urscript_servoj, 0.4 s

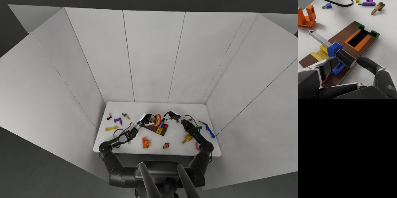R joints -39 -40 49 16 26 9 10, 542 -121 121, -17 83 -53, 97 23 6, 30, tips -8 124 177, -7 176 177, -9 119 109, -35 125 113, -59 129 105. L joints -36 37 -55 -19 -31 13 26, 443 -13 253, -9 -98 -18, 90 -16 41, 21, tips 7 128 179, 7 172 178, 12 121 112, 39 124 115, 64 129 106. Camera -107 55 1200, 64 -1 -77, 1 -100 1
servoj([-0.6756, -0.7041, 0.8527, 0.2850, 0.4505, 0.1565, 0.1821]) # right
rq_move(182) # right
set_thumb([-0.008, 0.124, 0.177]) # right
set_index([-0.007, 0.176, 0.177]) # right
set_middle([-0.009, 0.119, 0.109]) # right
set_ring([-0.035, 0.125, 0.113]) # right
set_little([-0.059, 0.129, 0.105]) # right
servoj([-0.6274, 0.6442, -0.9599, -0.3364, -0.5493, 0.2302, 0.4495]) # left
rq_move(203) # left
set_thumb([0.007, 0.128, 0.179]) # left
set_index([0.007, 0.172, 0.178]) # left
set_middle([0.012, 0.121, 0.112]) # left
set_ring([0.039, 0.124, 0.115]) # left
set_little([0.064, 0.129, 0.106]) # left

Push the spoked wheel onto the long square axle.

servoj([-0.6717, -0.7018, 0.8499, 0.2960, 0.4548, 0.1447, 0.1841]) # right
rq_move(186) # right
set_thumb([-0.008, 0.125, 0.177]) # right
set_index([-0.006, 0.175, 0.177]) # right
set_middle([-0.009, 0.119, 0.108]) # right
servoj([-0.6277, 0.6414, -0.9573, -0.3362, -0.5492, 0.2262, 0.4512]) # left
rq_move(255) # left
